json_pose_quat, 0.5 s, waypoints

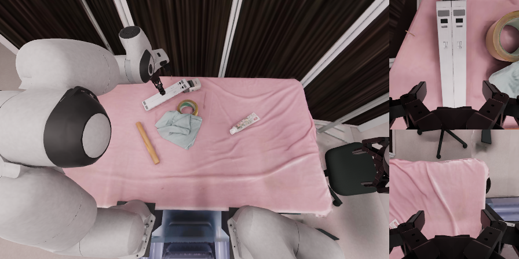R 201 -510 321, 2 -1 -100, -100 -2 -2, 85. L 598 188 124, 7 -10 -99, -86 -51 -1, 85. Camera 91 -7 858, 36 1 -93, 5 -100 0
{"right": {"position": [0.201, -0.510, 0.321], "rotation": [0.003, -0.713, 0.701, -0.013], "gripper": 0.085}, "left": {"position": [0.598, 0.188, 0.124], "rotation": [0.027, 0.868, -0.493, 0.054], "gripper": 0.085}}

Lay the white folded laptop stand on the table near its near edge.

{"right": {"position": [0.191, -0.513, 0.322], "rotation": [-0.002, -0.717, 0.697, -0.006]}, "left": {"position": [0.605, 0.181, 0.115], "rotation": [0.032, 0.872, -0.486, 0.058]}}
